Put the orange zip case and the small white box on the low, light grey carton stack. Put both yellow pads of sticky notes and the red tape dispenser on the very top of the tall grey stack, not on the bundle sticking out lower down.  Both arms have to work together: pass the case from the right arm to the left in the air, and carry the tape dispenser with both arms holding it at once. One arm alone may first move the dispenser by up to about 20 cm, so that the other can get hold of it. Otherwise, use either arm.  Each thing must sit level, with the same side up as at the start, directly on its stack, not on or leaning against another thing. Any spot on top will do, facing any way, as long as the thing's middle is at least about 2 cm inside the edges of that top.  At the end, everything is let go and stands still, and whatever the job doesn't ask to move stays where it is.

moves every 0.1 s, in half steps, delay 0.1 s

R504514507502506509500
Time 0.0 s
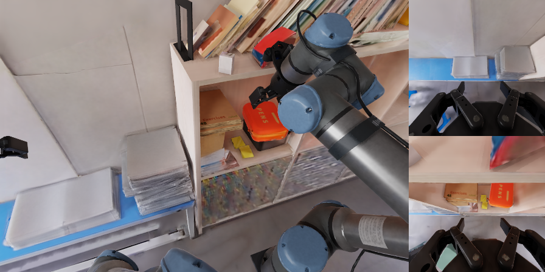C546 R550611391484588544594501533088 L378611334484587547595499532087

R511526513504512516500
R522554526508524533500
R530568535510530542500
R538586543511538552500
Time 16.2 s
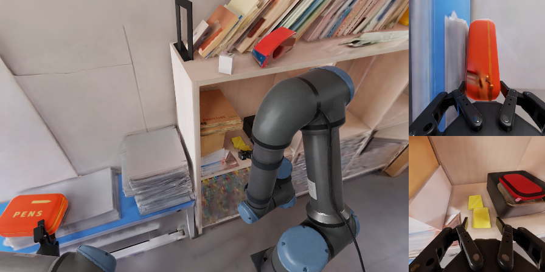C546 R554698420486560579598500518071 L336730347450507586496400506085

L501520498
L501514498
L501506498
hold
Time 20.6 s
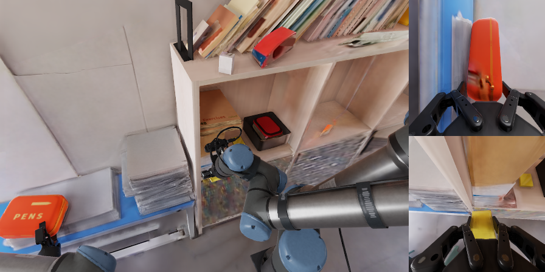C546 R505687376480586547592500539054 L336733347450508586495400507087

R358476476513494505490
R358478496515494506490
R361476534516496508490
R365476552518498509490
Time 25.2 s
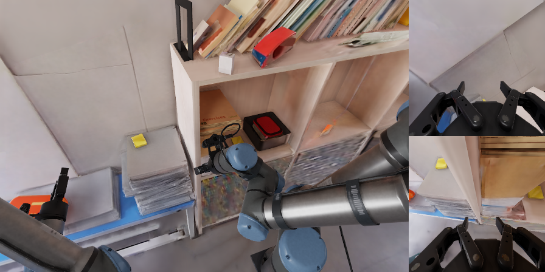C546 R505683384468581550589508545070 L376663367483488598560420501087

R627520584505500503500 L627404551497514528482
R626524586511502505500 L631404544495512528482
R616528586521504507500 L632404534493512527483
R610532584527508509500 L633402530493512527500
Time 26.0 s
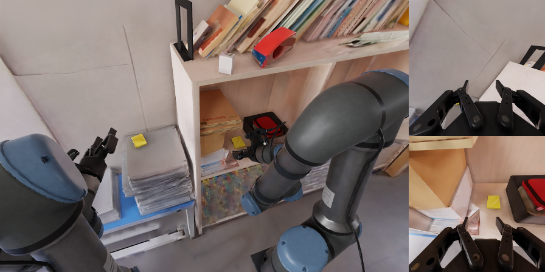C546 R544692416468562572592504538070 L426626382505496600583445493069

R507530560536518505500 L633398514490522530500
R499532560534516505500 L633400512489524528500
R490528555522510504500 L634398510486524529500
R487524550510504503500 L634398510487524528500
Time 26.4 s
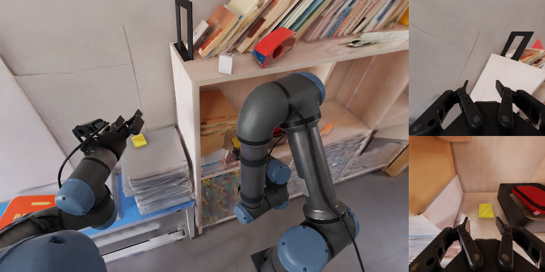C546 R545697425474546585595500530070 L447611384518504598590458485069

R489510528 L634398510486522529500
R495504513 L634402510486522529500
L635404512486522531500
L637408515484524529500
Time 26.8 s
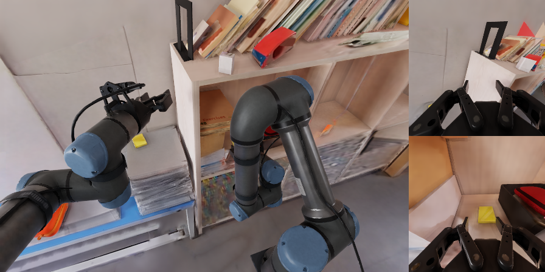C546 R543700430474544586596500529070 L474591387531520593593476474069

L640414518486522531500
L643422521486522531500
L638438517488518530500
L628450515489516528500
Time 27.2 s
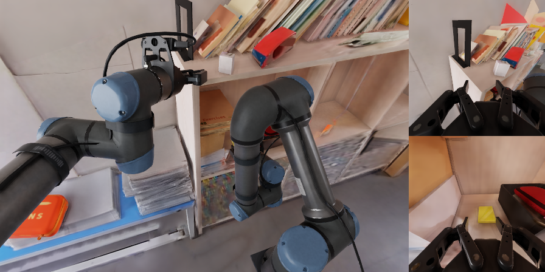C546 R543700430474544586596500529070 L496579390537533587593489464069

L597470507493512521500
L573480504495508517500
L533492500498504508500
L516494500
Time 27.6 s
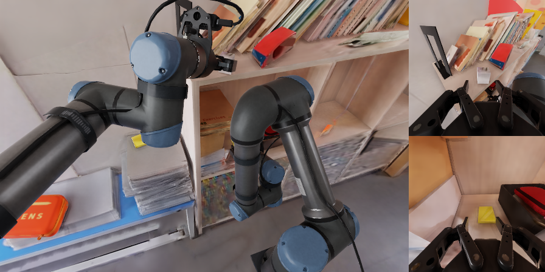C546 R543699430474544586596500529070 L513574392538542582591499458069

hold
hold
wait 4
R501506511 L506504508
R503512521 L511508519
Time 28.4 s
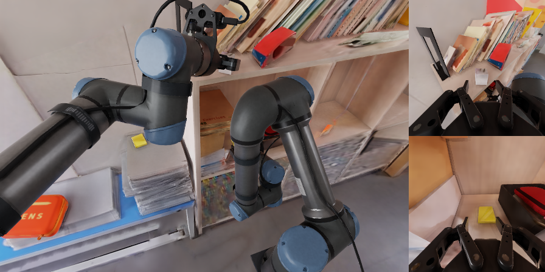C546 R543699430474544586596500529070 L514573392538543582591500458069

R505520538 L520518536
R505526545 L525524548
R504526542 L525526548
R502526533 L522522543
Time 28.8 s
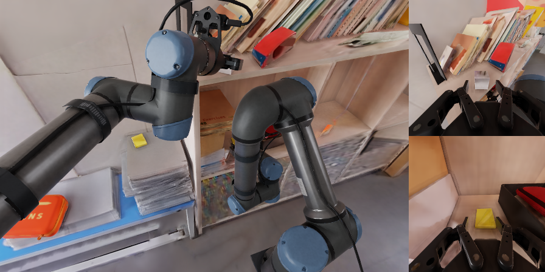C546 R543702437474543586596500529070 L517576398538543582591500458069

R498524522 L517518531
R497522520 L514516526
R497514510498502499470 L507510514500500500460
R501508504498502499470 L504504507500500500460
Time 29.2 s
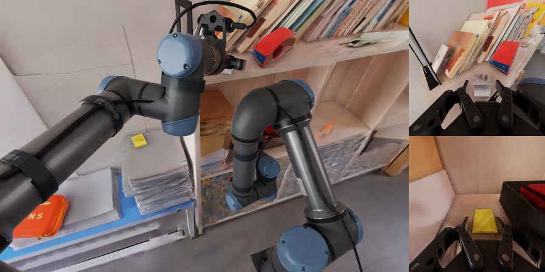C546 R543706441474543586596500529070 L520579404538543582591500458068

R502504499500502500470 L501502502500500500460
R502502499500500500483 L501502502500500500471
R502502499500500500483 L500502500500500500483
R501502498498500499483 L500502500500500500483
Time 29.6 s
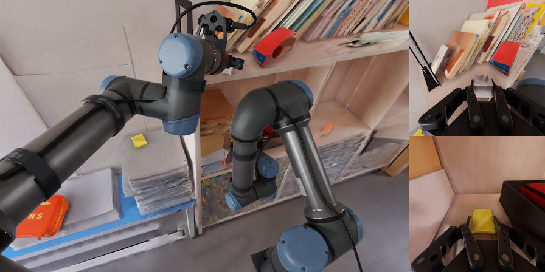C546 R543707442475544586596500528056 L520579404538542582591500458040

L500502500500500500483
hold
hold
hold
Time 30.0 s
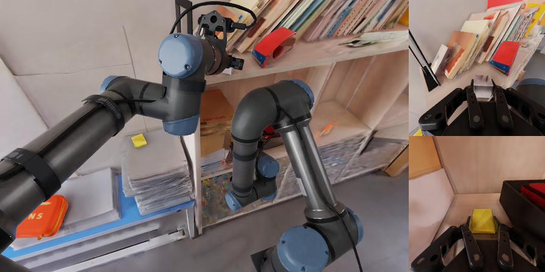C546 R543707442475544586596500528056 L520579404538542582591500458040

R502490484 L496484491
R502478468 L490466481
R501474434 L470450457
R499478417 L454446439502496499490
R503474416492498498490 L412464426502490501490
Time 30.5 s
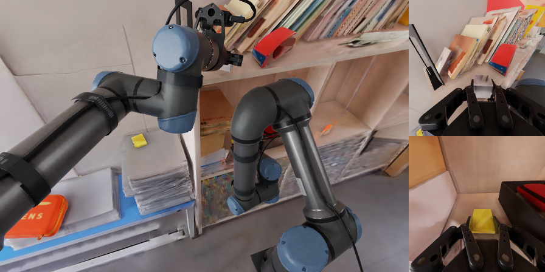C546 R543704434475544586596500528056 L517574400538543582591500458040

R507462432483496494490 L384480422500484500490
R509454442473494491490 L355508429500480500490
R504458443468492490490 L353526437501478498490
R502466445466494489490 L355562461502476501490
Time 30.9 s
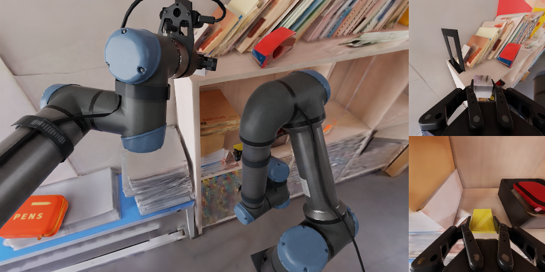C546 R545697420475558577595499531056 L493574385528543586595500469040

R502468445466494489490 L362580475502476501490
R495472439468494490490 L376604493500478500490
R490470435468494490490 L380610500501478498490
R471470422470494490490 L388618508500478500490
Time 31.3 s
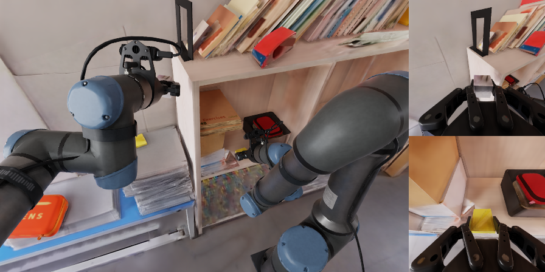C546 R545693410477573564594500535056 L472588382517542589598500481040

R458468415470494488490 L390620511502478501490
R428470405477494492490 L393622514502478501490
R407470404481494493490 L393626516500478500490
R384478406490494497490 L395626516500480500490
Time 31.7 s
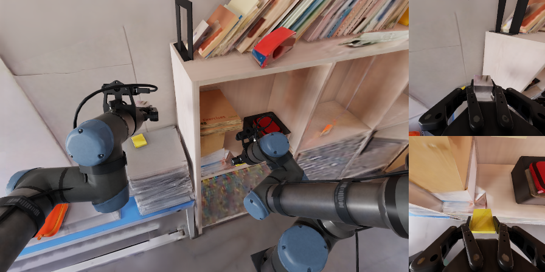C546 R536688394480585549592500538056 L452611384505542591600500495040

R378480411497494497490 L395628516500480500490
R370482421504496501490 L395628516500480500490
R369484425505496503490 L397628515500480500490
R360480441511498507490 L395626514500480500490
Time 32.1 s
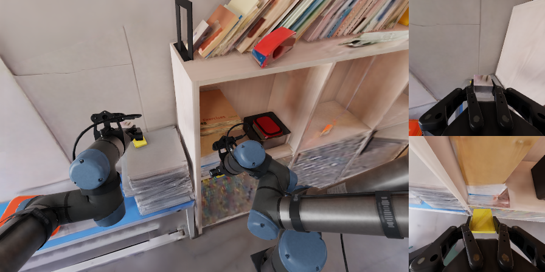C546 R514685378480586546591499541056 L433634387493542590600500508040

R356480450514500508490 L396628512500480500490
R357478486520504509490 L396626512500480500490
R358478515524506510490 L394628512500480500490
R367478559528508511490 L394628512500482500490
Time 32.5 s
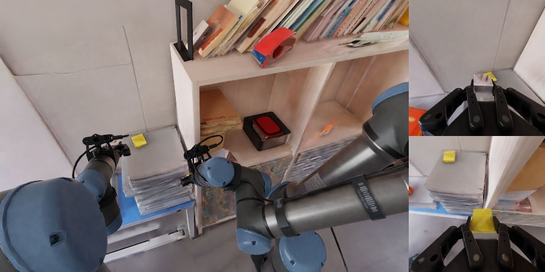C546 R485681372476579556592500540056 L412660390480542589598500522040

R376478581530508512490 L394630510498482499490
R394482607530508512490 L397630508498482499490
R402486617528508511490 L397628508500482500490
R419492630526508511490 L397628508500482500490
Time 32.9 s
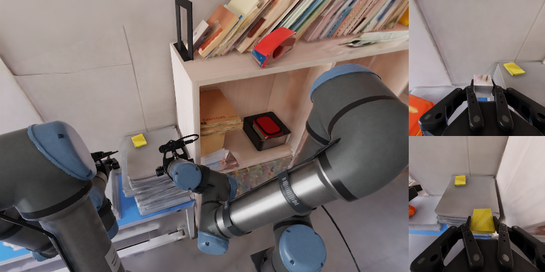C546 R467679386474567570593499536056 L396681391472543586595500531040

R428494636526506511490 L397630508500482500490
R445500641527504509490 L399632507500482500490
R448502644525502508490 L400634505502482501490
R460512630521502507490 L414626505502486501490
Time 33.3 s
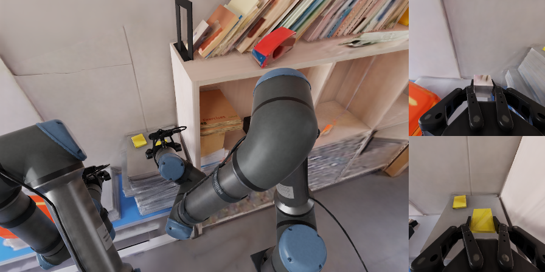C546 R454678411473553580595500532056 L377705393462543582591500542040

R466518617517502506490 L429620504502488501490
R477532583510500503490 L462598503500494500490
R482540561 L484586500
R490540532 L498558499
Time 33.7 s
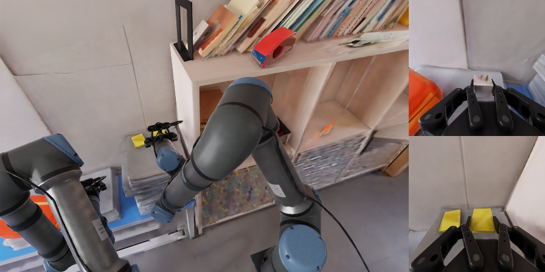C546 R448682430472544585595500532056 L367726393457542580588500547040

R493532521 L498544501
R496516507502500501516 L498518501502500501527
R497506503502500501516 L498508501502500501527
R498498501502500501516 L498500499500500500527
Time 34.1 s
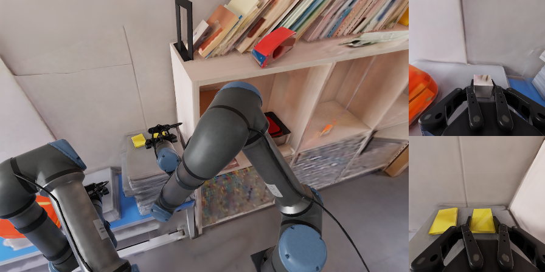C546 R448688434472544585595499532059 L367733393457542580588500547045

R498498501499500502511 L498500501500500500519
L498500499500500500507
hold
hold
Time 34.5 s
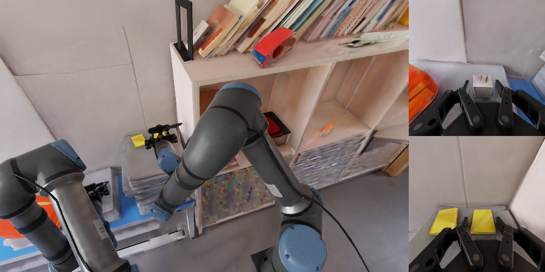C546 R447688434471544585595500532072 L366733393457542580588500547067

hold
hold
R503478488 L505482487
R506458477 L513466474
R517428442498504499500 L519428459
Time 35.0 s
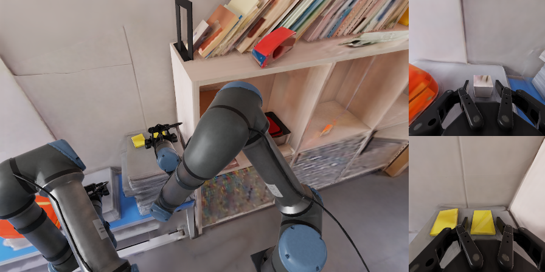C546 R448684432471544585595500532072 L367731391457542580588499547067

R525414418496506501500 L521406458
R534398393488512505515 L536388464499504502500
R535396389483518508515 L552392476499510502500
R539396390481522511515 L579388489499520502520
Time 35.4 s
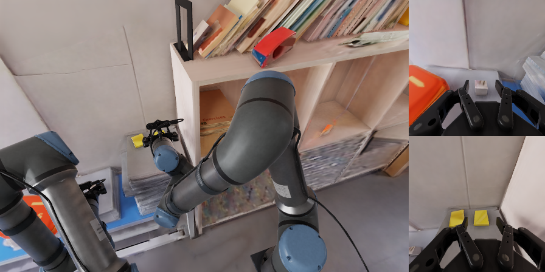C546 R453667416476548584597504525084 L373713385459542581589500545067

R540400393482520512500 L597384494499526502520
R549400399480518513500 L610380497501530504519
R555398401480518515500 L613382496503530505507
R567394408477518519500 L614384498503532503500
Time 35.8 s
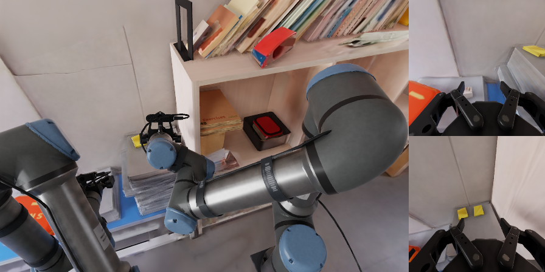C546 R460651399482556581598512513087 L389695384471542586595501532087

R573392409476518521500 L615386497503532503500
R586390423476518521500 L615386497505534505500
R594390433476518521500 L617388495505534505500
R605392453478518521500 L617388495505534505500
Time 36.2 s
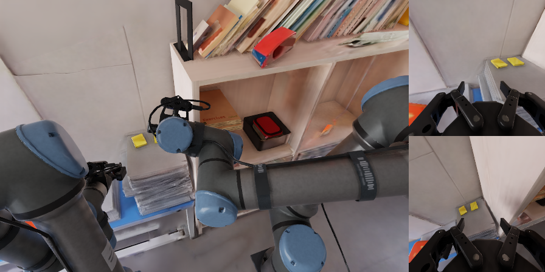C546 R474631384484565574597525499087 L409674383488539591599503512087

R610392464478516521500 L617388493505532503500
R617392481479518519500 L617388493507532504500
R617392489479518517500 L617386493507534504500
R618394506479522517500 L616386493507534506500
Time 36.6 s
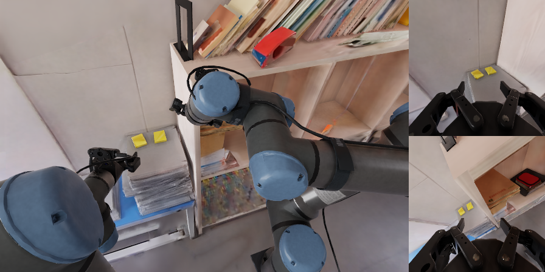C546 R495611378483573566592536485087 L430654382506536593599505491087

R616394515481522516500 L616384491507534506500
R613396535481528516500 L614386490507534504500
R608396546484530514500 L615386488505534503500
R605398564482534512500 L615386488505534505500
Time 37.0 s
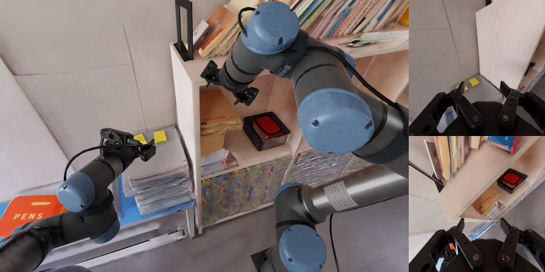C546 R518589383485579559582543463087 L453631381527533590594509468087

R602402570482534512500 L615386486505534505500
R601408580482536512500 L615386486505536505500
R603414582484536512500 L613386486503536505500
R606428592483536510500 L613384486503536505500
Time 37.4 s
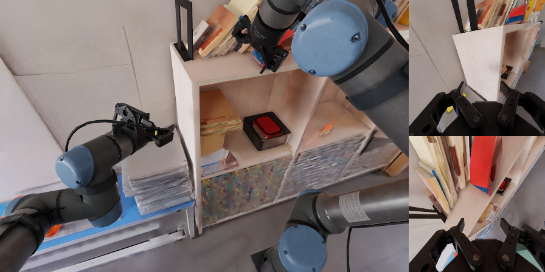C546 R537571397491584553568544442087 L474611378546532583585513448087

R609442598481536511500 L613386486503534505500
R603468599481534510500 L616388484505534503500
R592484592481530510500 L617388487503534505500
R566500571486520505500 L617392489503536505500
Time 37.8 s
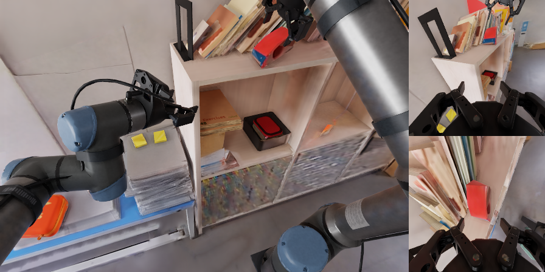C546 R554563412496589546553541426087 L492593376560532574573516434087

R548502554488516505500 L618392491503536505500
R520504526496508501500 L620396492503536503500
R509502513 L622394492501536502500
L611404494501534504500
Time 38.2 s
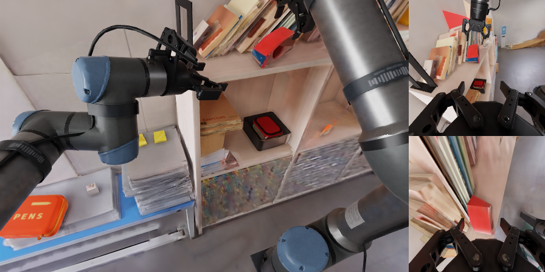C546 R562563420498591541545538419087 L516571375575532557554519418087

L599416494501530504500
R498504501 L573440496501522502500
R498504501 L555454496502516501500
L528480497502508501500
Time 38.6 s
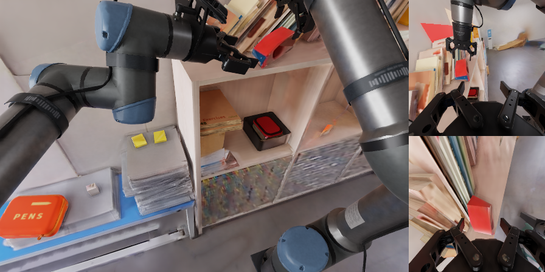C546 R562563421498591541545538419087 L530559374582534546541520411087

L513490497
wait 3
R501504504
R502506509501498502500
R503512513
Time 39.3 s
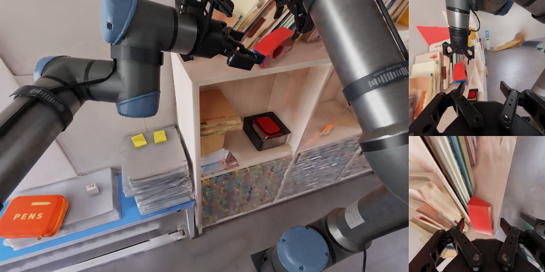C546 R562564421498591541545538419087 L532557374583533544539521410087

R503514513
R501514513504500501500
R500514515
R501514513503498503500
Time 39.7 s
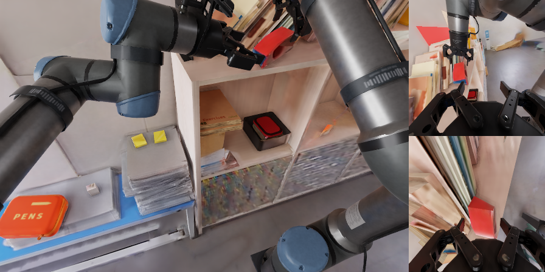C546 R562566424496590542545539420087 L532557374583533544539521410087

R503510513
R501516511
R502516509502500501500
R501520504
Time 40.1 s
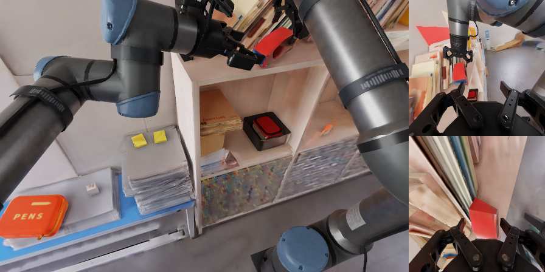C546 R562570426495590543545541421087 L532557374583533544539521410087

R501518502
R500518500
R500518500
R501516498
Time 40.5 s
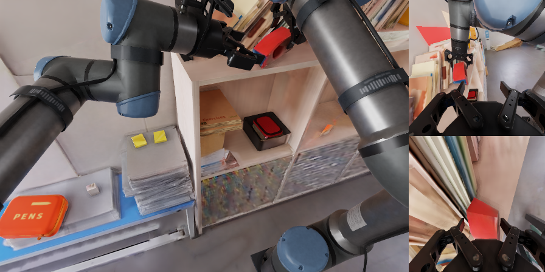C546 R562573427495590544545541421087 L532557374583533544539521410087

R500514500
R501506496497500497500
R501500496493500496500
R502500494493500496500
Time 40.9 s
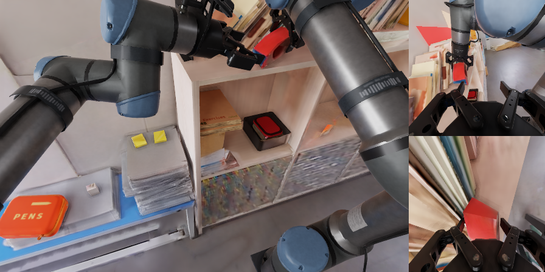C546 R562575426496591542546539420087 L532557374583533544539521410087

R501506498
R501504498500500500474
R500502500500500500474
R501498498500500500475
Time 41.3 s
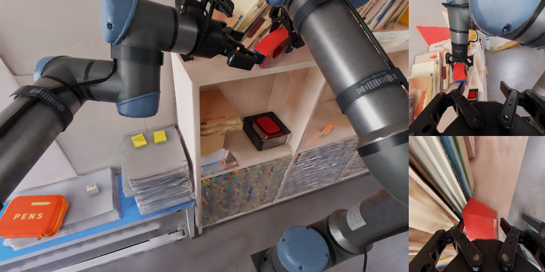C546 R562576426497591541546537419085 L532557374583533544539521410087

R501498498500500500481
R501498498500500500480
R501498498500500500480
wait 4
R503488495
R505476489
R510470468
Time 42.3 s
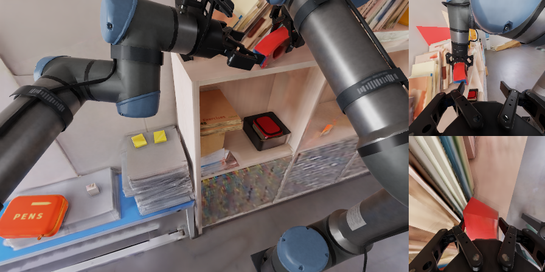C546 R563574425497591541546537419081 L532557374583533544539521410087

R517472449
R514482423500504500490
R508492411500508500490
R502500403500510500490
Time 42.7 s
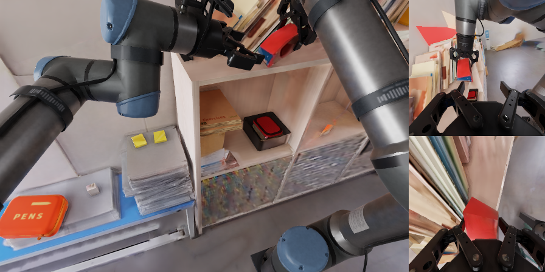C546 R565570413498591541544537418081 L532557374583533544539521410087

R502502403500510500490
R500504413500510500490
R499504423500510500490
R499502446500508500490
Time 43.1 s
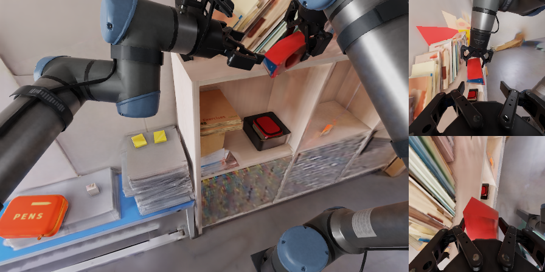C546 R565570398500591541539538416081 L532557374583533544539521410087

R500502461
R501502482
R500502492
hold
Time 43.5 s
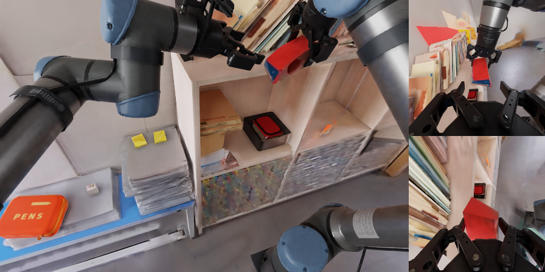C546 R565570392501591541537538415081 L532557374583533544539521410087

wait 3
L513506507
L528510513
L555518529
L572522535
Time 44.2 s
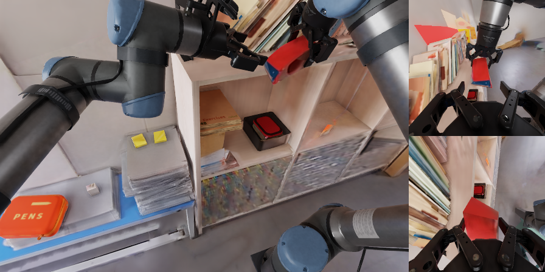C546 R565570392501591541537538415081 L535559375583534544539521410087

L584528542
L586530543
L573526537
L560522532
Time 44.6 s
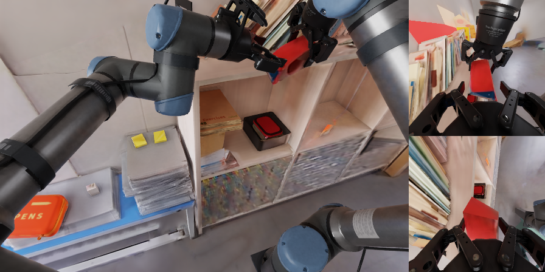C546 R565570392501591541537538415081 L550564383583534544539521410087

L542514523
L534512519
L527508515
L527508515
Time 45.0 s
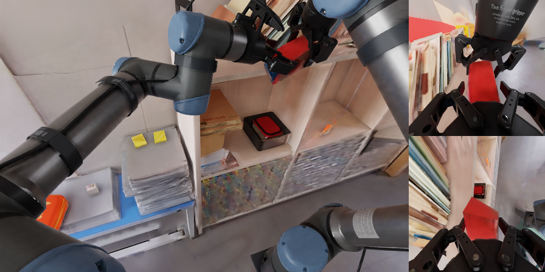C546 R565570392501591541537538415081 L558567387583534544539521410087

L516504508500500500474
L507500504500500500474
L500498500500500500476
L500498500502500501484
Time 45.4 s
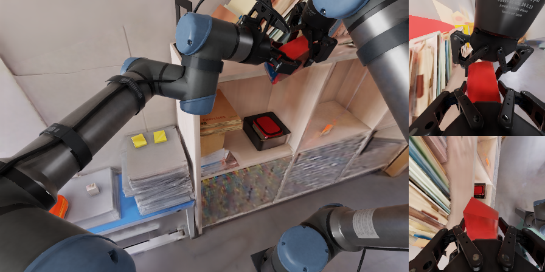C546 R565570392501591541537538415081 L561569388583534544539521410078

L500498500502500501483
L500496500502500501483
hold
hold
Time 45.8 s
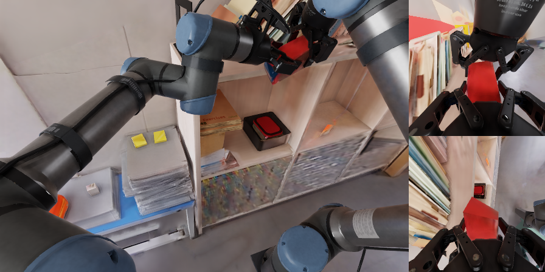C546 R565570392501591541537538415081 L561569388583534544539521410078

R487508493 L489504495
R476514488500502500490 L476510490
R455528476 L454524478501504498490
R442534470498504499490 L441530472
R423546462 L423544463500504500490
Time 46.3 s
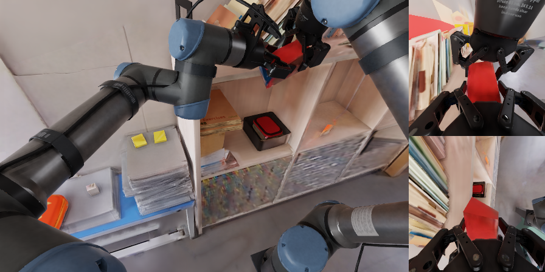C546 R560573389502591541536538415080 L556571386584534543538521410078

R412550457500504500490 L412548459500504500490
R404556455500504500490 L402556454
R404556455 L402556454
R404558457500504500490 L404558457500502500490
